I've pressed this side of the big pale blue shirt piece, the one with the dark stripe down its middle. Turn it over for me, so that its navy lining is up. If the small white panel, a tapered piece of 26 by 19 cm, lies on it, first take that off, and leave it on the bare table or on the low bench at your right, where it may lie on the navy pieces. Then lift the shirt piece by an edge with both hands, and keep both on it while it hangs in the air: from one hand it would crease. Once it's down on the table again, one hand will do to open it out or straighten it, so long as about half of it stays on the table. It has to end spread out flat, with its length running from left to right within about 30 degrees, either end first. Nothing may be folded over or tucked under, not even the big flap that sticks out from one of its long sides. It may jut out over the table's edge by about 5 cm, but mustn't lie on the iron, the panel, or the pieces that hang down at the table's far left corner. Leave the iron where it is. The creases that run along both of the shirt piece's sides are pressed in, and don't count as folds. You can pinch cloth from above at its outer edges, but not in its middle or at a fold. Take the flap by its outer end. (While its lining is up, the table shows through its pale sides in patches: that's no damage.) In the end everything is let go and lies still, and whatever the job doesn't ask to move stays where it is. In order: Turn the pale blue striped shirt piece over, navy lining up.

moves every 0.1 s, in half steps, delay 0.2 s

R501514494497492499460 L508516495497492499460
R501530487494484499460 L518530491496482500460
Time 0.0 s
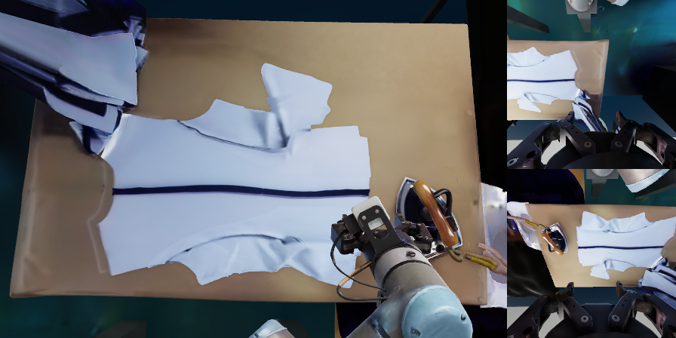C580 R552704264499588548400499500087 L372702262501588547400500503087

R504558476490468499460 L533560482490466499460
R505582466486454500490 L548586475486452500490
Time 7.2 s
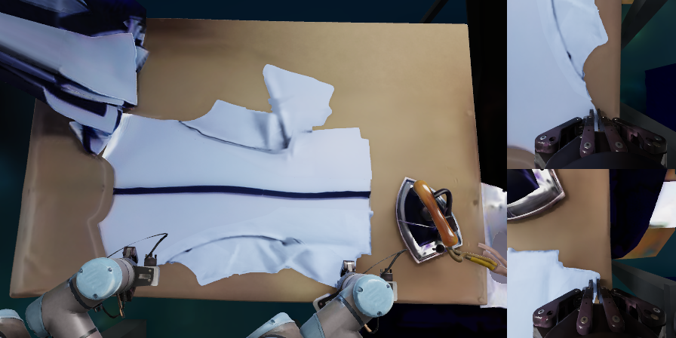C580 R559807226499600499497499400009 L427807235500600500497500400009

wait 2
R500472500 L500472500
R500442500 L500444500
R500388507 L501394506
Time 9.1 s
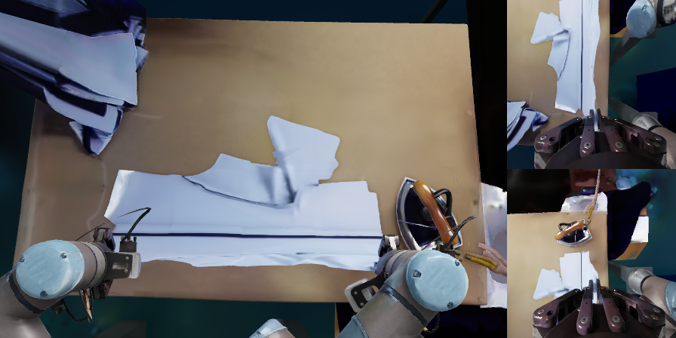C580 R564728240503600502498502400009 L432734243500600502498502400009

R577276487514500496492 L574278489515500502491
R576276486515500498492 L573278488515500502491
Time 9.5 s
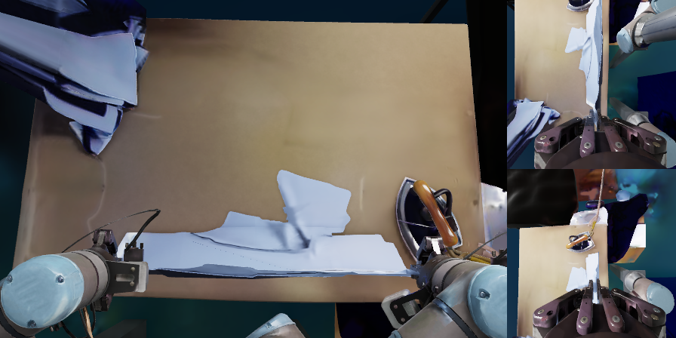C580 R573701239505600507498508400009 L441707242499600508498508400009

R550272485512500497492 L547272485511500503491
R537288484510500496492 L534288486509500504491
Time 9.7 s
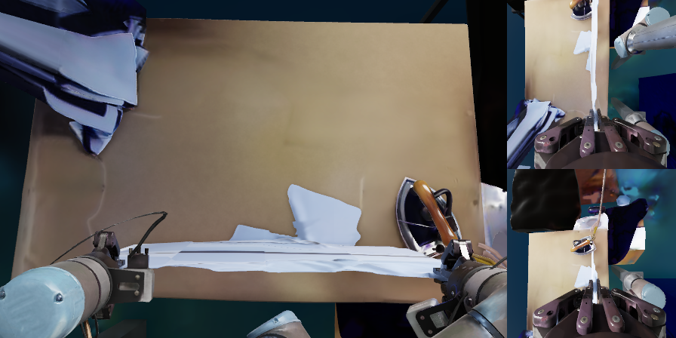C580 R577687238505599510498511401009 L445693242499599511498511401009

R527306486508500497492 L525306487508500502491
R519342488506500499492 L517342489507500503491
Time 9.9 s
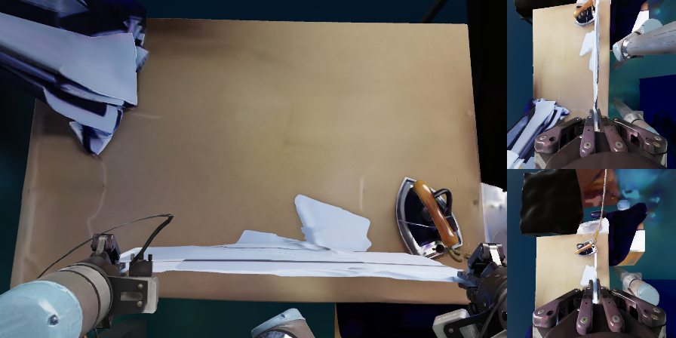C580 R581670237506599514498514401009 L449676241498599514498514401009

R515372490 L511372491
R510416494 L507416493
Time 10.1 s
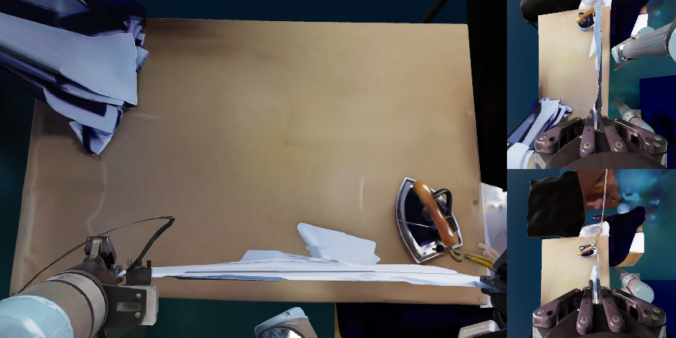C580 R582661237506599515498515401009 L450667240497599515498515401009

R507448496 L504448495
R503472498 L502472496
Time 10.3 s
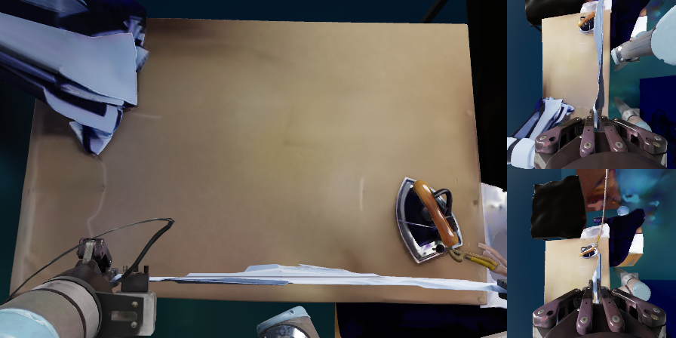C580 R583653236506599516498516401009 L451659240497599516498516401009

R502488499 L502488499
R500494500 L500494500
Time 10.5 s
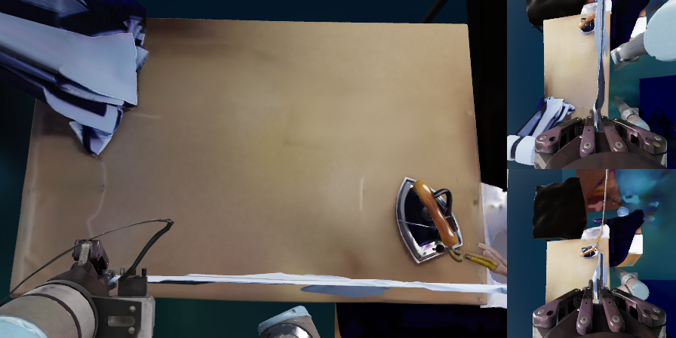C580 R584649236507598516498516401009 L451655239497599516498516401009

hold
hold
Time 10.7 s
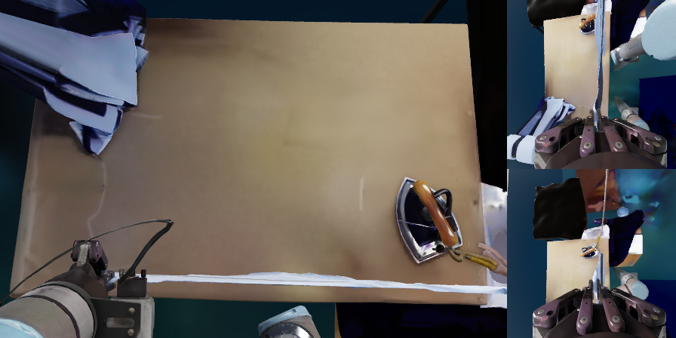C580 R584648236507598516498516401009 L451654239497599516498516401009

hold
hold
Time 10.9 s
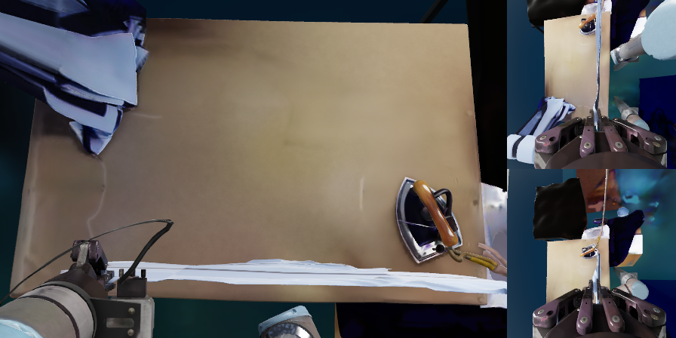C580 R584648236507598516498516401009 L451654239497599516498516401009

hold
hold
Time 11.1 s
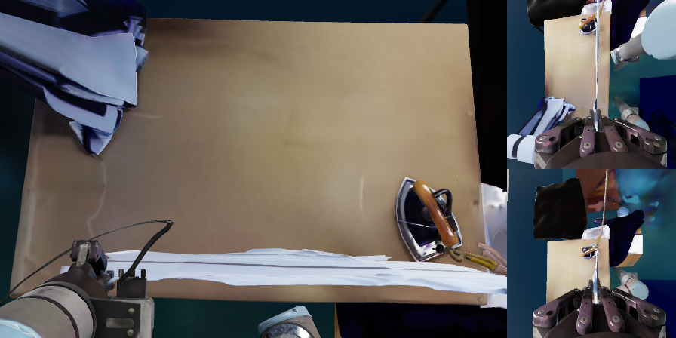C580 R584647236506598516498516401009 L451654239497599516498516401009

hold
R502518522502502499492 L504518521
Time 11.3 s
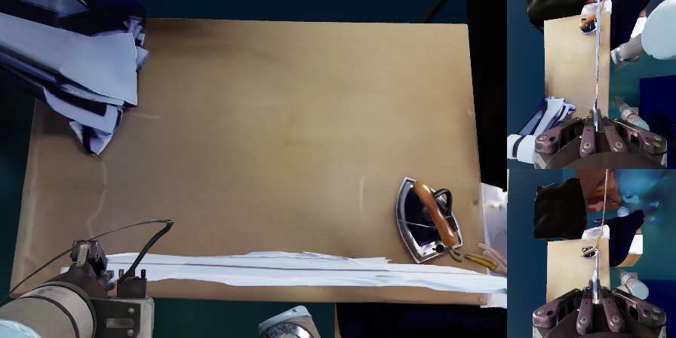C580 R584647236506598516498516401009 L451654239497599517498516401009

R507536545 L506536543
R508556592 L507556590
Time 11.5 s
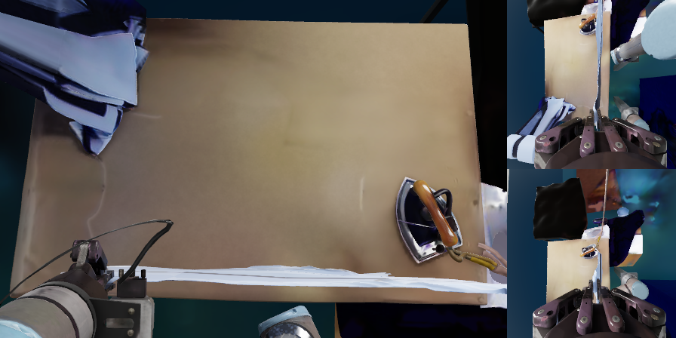C580 R584648236506598516498517401009 L451654239497599517498516401009

R507570632501502497492 L506570631
R507588658 L504588658
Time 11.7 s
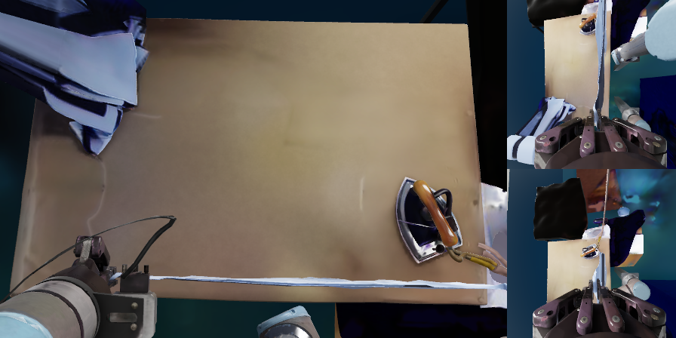C580 R584649238507598517498517401009 L452656241497599517498517401009

R505602674498500497492 L505602674499500503491
R502616678 L501616676
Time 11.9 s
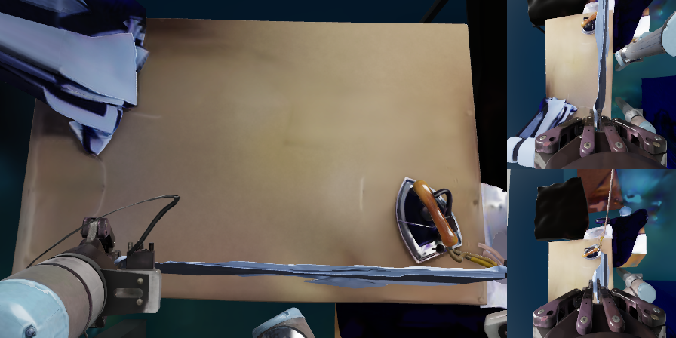C580 R585654247507598517498517402009 L453661250497599517498517401009

R502626678 L501626676498500504491
R501634676496500498492 L500634674
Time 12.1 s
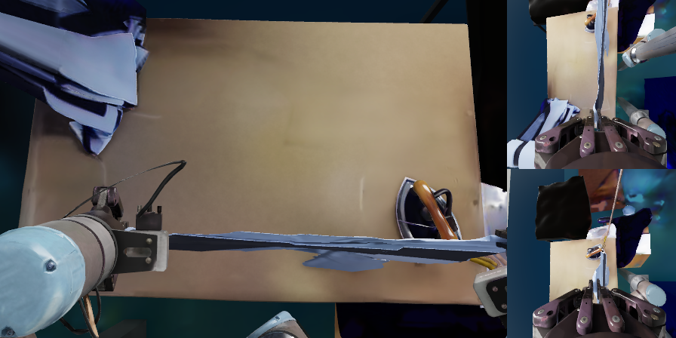C580 R586659255508598517498517401009 L453665258497599517498517401009

R502638673 L499638673497498502491
R502640673 L498640671
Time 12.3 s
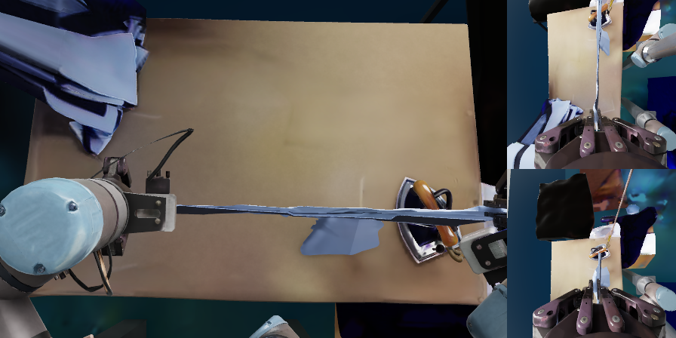C580 R586666266508598516498517401009 L453672269496599516498516401009

R503640670 L500640670
R503640670497500499492 L500642670496500500491
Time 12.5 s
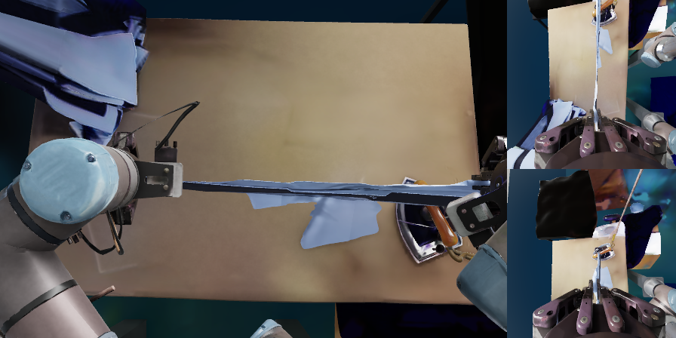C580 R586676279509598516498516401009 L454683282495599516498516401009

R503642670 L500642670
R503644670496500498492 L502644669
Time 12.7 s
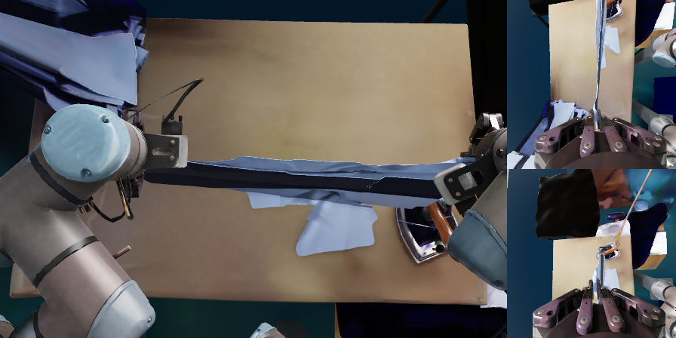C580 R586683287509598515498516401009 L454689290495599515498515401009

R503644668 L501644667497500502491
R503646668 L501646667
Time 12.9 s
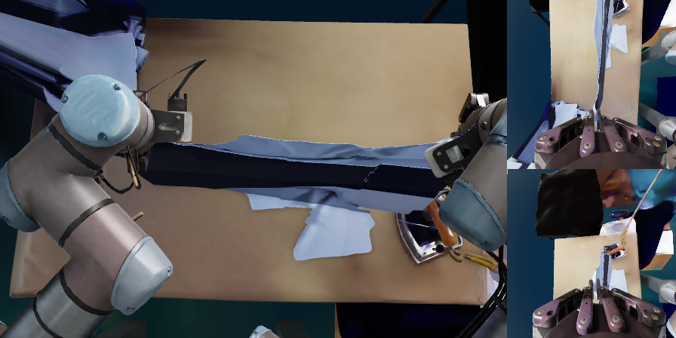C580 R587691297509599515498515401009 L454697300495599515498515401009

R503646668496500498492 L499646665497498502491
R503646668 L501644664
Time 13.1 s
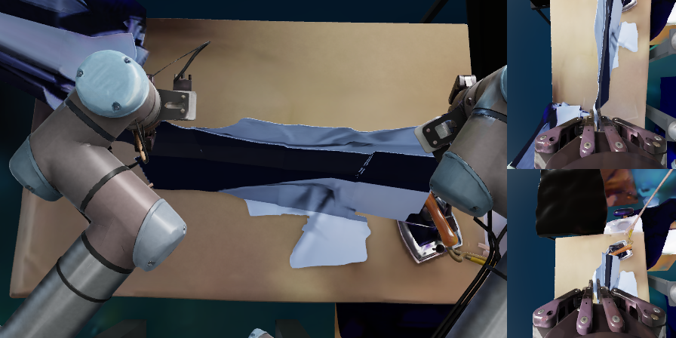C580 R587699307509599514498514401009 L454706310495599514498514401009

R503642668 L501644664
R505644667497500499492 L502644666497500502491
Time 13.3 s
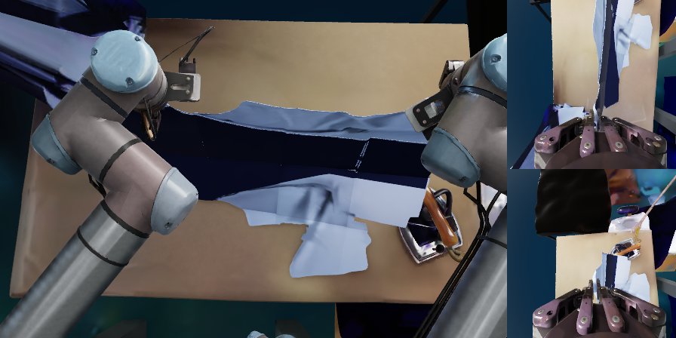C580 R587708317509599513498514401009 L454715320494599513498513401009

R505644667 L502644666
R504626646497500499492 L501628645
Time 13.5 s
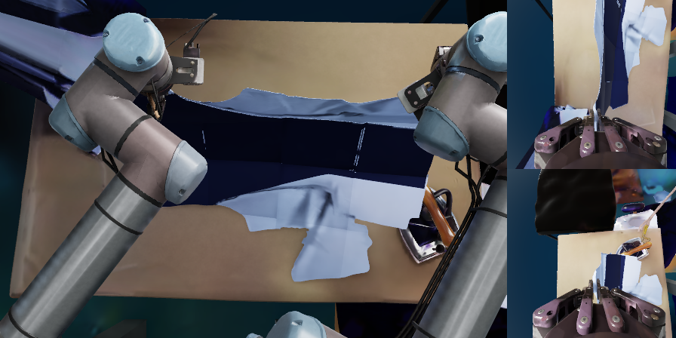C580 R588717327510599513498513401009 L455723330494599513498513401009

R504610627 L500612625
R501576589 L498578588
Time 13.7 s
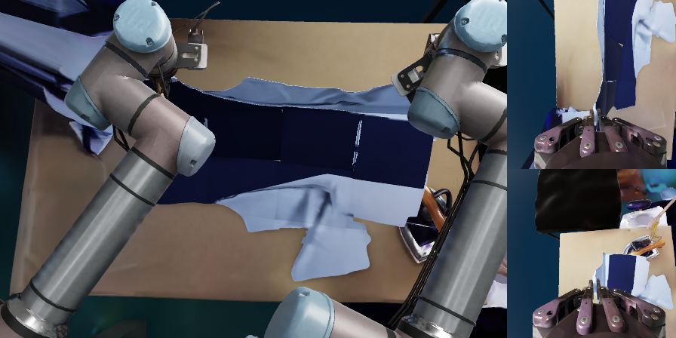C580 R588728340510599512498512401009 L455734342493599512498512401009

R500548557 L497550556
R501526532 L498528532
